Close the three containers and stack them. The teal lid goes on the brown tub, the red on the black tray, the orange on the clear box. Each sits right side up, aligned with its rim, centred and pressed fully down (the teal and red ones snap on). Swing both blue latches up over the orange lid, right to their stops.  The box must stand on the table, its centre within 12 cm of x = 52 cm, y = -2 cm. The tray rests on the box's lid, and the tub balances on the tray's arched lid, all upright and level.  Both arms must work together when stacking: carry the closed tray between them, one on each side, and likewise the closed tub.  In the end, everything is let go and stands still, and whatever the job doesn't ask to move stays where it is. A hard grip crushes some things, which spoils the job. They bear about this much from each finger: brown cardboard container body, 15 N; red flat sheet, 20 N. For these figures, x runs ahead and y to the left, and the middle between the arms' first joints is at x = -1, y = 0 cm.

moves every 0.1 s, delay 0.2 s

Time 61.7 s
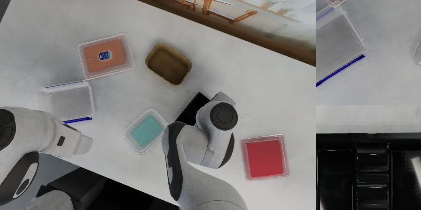C585 R539722258500600500563500578058e517591178 L434669249499600498592500462078e388581145

R500531500
R500535500
R500536501
R501530502
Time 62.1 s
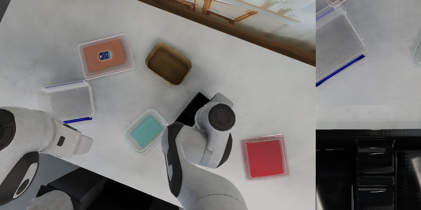C585 R539729257500600500563500578058e518594181 L434669249499600498592500462078e388581145

R501523503
R501513503500500500495
R501506503500500500495
R501501502500500500493
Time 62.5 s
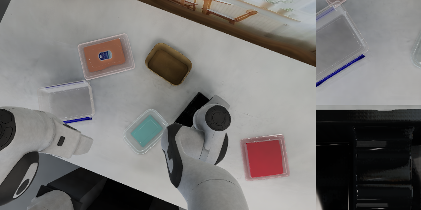C585 R539737257500600500563500578056e519598185 L434669249499600498592500462078e388581145

R501499502500500500493
R501499501500500500493
R501499500500500500493
R500500500500500500495
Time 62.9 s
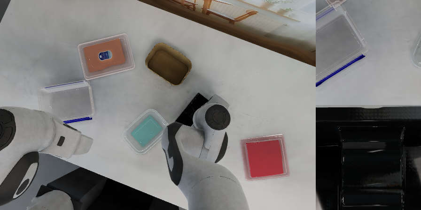C585 R539737258500600500563500578040e520599186 L434669249499600498592500462078e388581145

R500500499500500500493
R500500499500500500493
R501500499500500500495
R501500499500500500495
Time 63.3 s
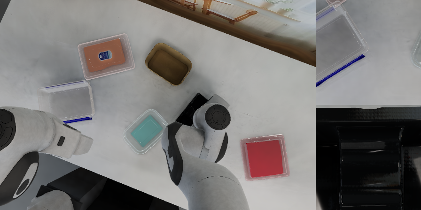C585 R539737258500600500563500578037e520599186 L434669249499600498592500462078e388581145

R501494499500500500506
R501489500
R507482503500504500500
R514476505500507500500
R524476508499512500500
R531478510498517500500
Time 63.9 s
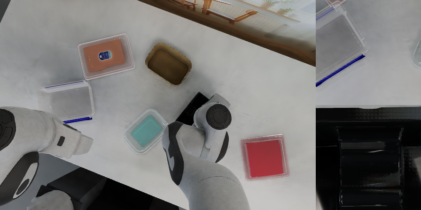C585 R540736259500600502563499577037e520599186 L434669249499600498592500462078e388581145

R535483512498520501500
R536488513498521501500
R534494514498521502500
R532499516498521502500
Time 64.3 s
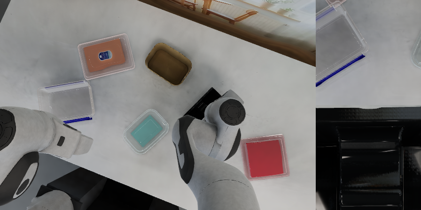C585 R551730263501600502574498568037e522599185 L434669249499600498592500462078e388581145

R531503517498521502500
R530505518498521502500
R521505514498516502500
R518506513498514502500
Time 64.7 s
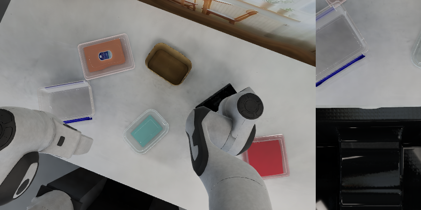C585 R561730267502600502584498554037e525601187 L434669249499600498592500462078e388581145

R516507512498513502500
R515507511498513502500
R511505509499511502500
R506507507499509502500
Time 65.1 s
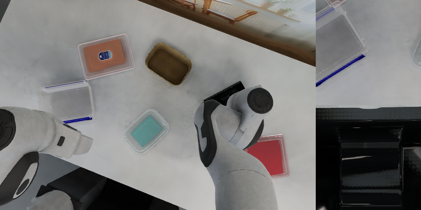C585 R567732270502600501589498545037e527605189 L434669249499600498592500462078e388581145

R502508505499507502500
R500509504499506502500
R500508503499506502500
R499508503499505502500
